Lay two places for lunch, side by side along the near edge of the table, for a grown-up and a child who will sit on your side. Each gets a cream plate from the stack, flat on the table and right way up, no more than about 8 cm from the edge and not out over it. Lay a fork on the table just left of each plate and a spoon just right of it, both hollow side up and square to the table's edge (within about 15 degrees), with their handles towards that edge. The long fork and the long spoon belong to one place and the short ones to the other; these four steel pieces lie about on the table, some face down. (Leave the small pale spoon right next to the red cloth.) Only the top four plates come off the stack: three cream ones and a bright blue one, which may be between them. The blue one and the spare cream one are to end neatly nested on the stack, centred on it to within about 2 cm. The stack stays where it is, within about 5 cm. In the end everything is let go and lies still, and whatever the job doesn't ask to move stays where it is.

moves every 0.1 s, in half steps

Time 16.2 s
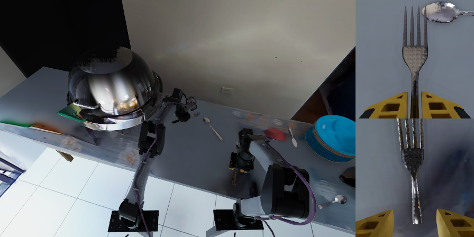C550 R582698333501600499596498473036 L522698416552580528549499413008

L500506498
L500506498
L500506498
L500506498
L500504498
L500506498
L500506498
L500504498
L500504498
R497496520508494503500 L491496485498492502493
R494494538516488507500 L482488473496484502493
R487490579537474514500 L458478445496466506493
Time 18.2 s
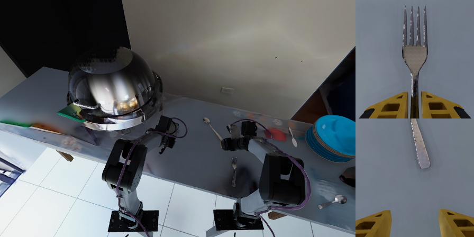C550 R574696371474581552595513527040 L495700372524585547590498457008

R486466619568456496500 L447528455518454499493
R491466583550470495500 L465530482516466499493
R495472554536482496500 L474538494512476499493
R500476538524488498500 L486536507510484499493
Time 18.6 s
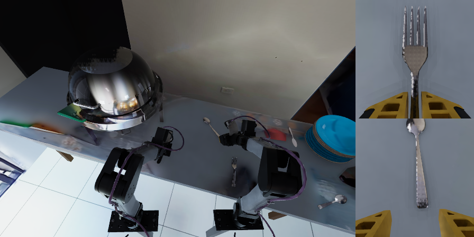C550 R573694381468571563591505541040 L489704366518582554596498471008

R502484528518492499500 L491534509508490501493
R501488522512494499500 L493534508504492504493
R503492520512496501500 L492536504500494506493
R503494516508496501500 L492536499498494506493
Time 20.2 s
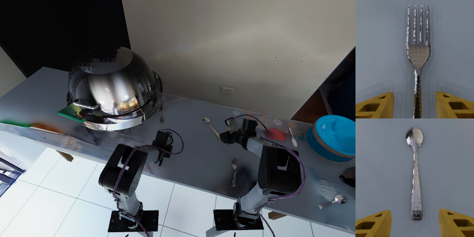C550 R573692384466566567590502544040 L488709368515581557597500475036

L500438498
L500420502
L503410508
L502436504
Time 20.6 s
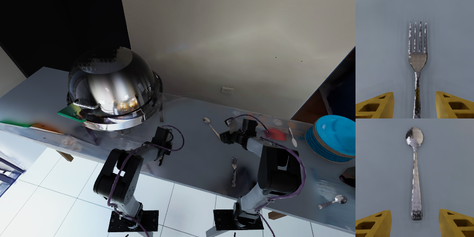C550 R573692384466566567590502544040 L489701368515580558597500475036

L500464496
L498480494
L500478498
L500476502
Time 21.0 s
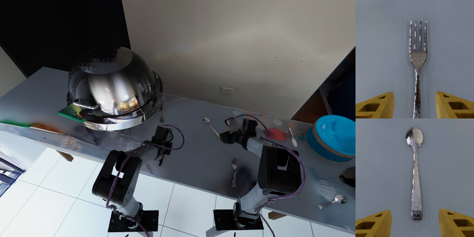C550 R573692384466566567590502544040 L488701367514581556597500475036

L502474504
L502474504
L502478504
L502488502
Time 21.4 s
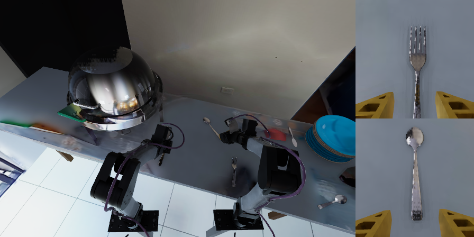C550 R573692384466566567590502544040 L488697368515581557597500475036

hold
hold
hold
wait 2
R491514519
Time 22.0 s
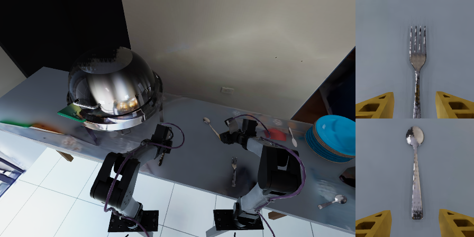C550 R573692384466567567590502544040 L488697368515581557597500475036

R484530539
R474552564500498500500
R467564578
R476558568508500499500
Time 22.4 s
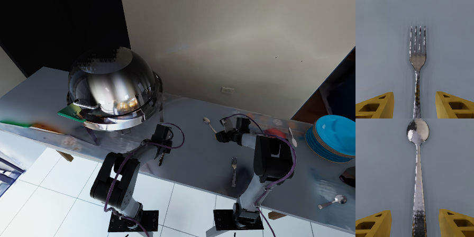C550 R569702391465570562589504546040 L488697368515581557597500475036

R487546549512504499500
R498534532512504499500
R500528524512504499500
R499524516510502499500
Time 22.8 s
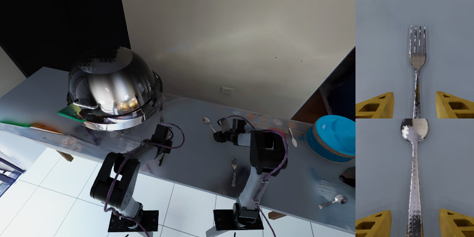C550 R568708395465568564589503545040 L488697367515581557597500475036

R499520510508502499500
R496516506506502500500
R496514502
R496514498
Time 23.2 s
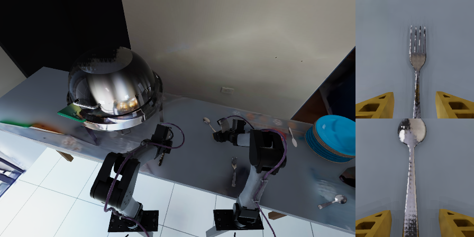C550 R569708396465567566589502545040 L488697367515581557597500475036

R496516496
R496516496
R496516496
R496516494
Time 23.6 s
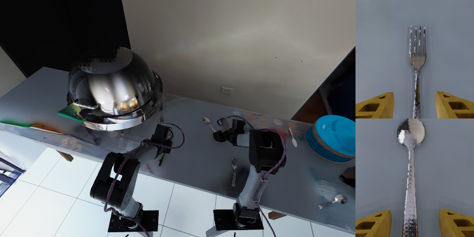C550 R568709397466566567589501545040 L488697367515581557597500475036

R497514492
R500508496
R500506496
R500506496
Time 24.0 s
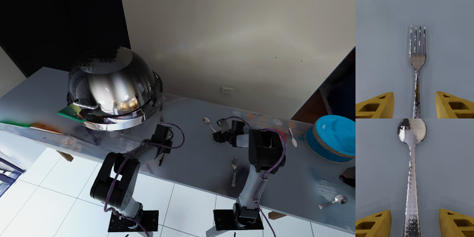C550 R568710397466566567590501545040 L488697367515581557597500475036

R500506496
R500506496
R500506496
R500506496
R500506496
R500506496
R500504496
R500504496
R500504496498500500460 L516492503495494486500
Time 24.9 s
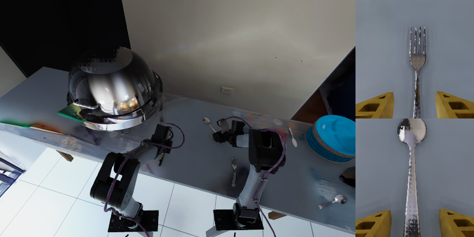C550 R568710397466566567590501544029 L489697368515581557597500476036

R500504496498500500460 L534482506490486473500
R500484494496500502484 L569462510475472448505
R500464496496500502490 L596456504457464429505
R500434496496500502490 L612458497441456418505
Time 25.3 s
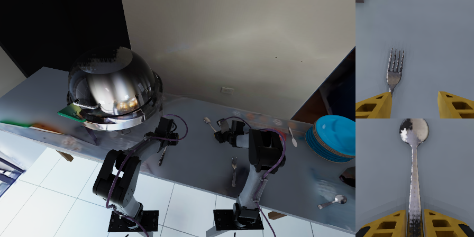C550 R568709396466566567590501544012 L499687374528578557596474488041

R500402496498500502489 L615464485426452414500
R495392490491510521490 L613472477413452417500
R491388491490522539490 L613472475405452420500
R485382487480538565490 L611470473397452426500
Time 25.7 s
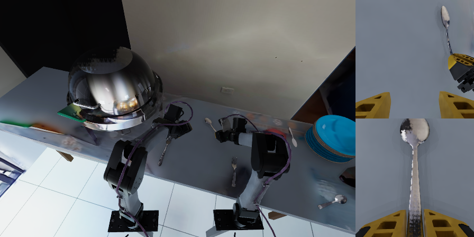C550 R567704392465571561592514537012 L518678377550576542575438522042

R479376477472548588490 L610468471391452431500
R474370470462556601490 L610466469386454437500
R476364467459560607490 L608464469380458443500
R476366463451560607490 L588474468391466457500
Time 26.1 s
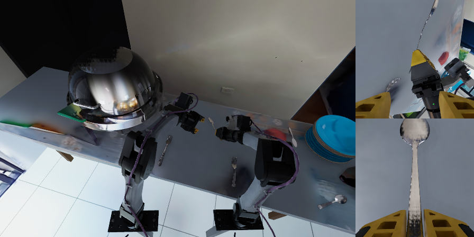C550 R564694385453567558582557502012 L537668380568570522544437564042

R473370460445558610490 L568486466404474468500
R473374456439556608490 L534504460427484483500
R471372454435554608490 L512516461447492491500
R471368454433550606490 L500520466464496498500
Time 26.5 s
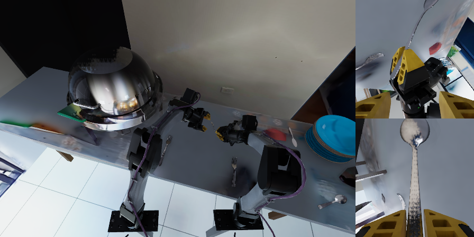C550 R560684378439560553540580456012 L544665378575566511530452582042

R473366452430548605490 L498520474474500500500
R473368450426546603490 L497520478480502501500
R473366450422542601490 L497520480482504501500
R477378455433534586490 L497518484486502501500
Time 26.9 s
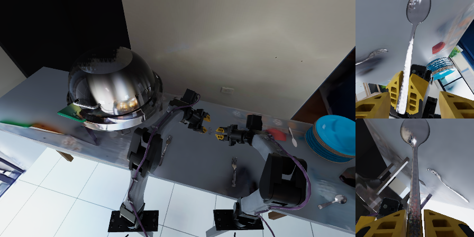C550 R556673371428550548490561422012 L544666376575566506530458586042

R481390461444526572490 L497512490492502501500
R488408475469514550490 L498504494
R495420484488506531490 L498504496
R499428492501502520490 L498504500
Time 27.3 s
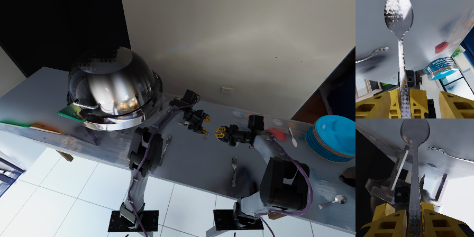C550 R554669368422545545471537412012 L544667375575566504530460587042

R502432496509500513490 L498504500
R502432498515500509490 L498504500
R502432498516498507490 L498504500
R502440498516498505490 L498504500
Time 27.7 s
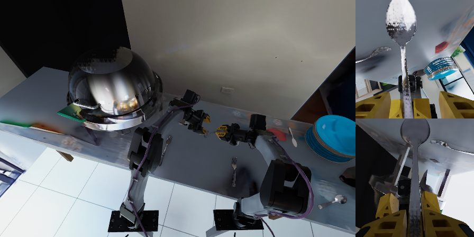C550 R554664367421541546469538413012 L544667375575566504530460587042

R500460500510498503490
R498488498
hold
R500506500
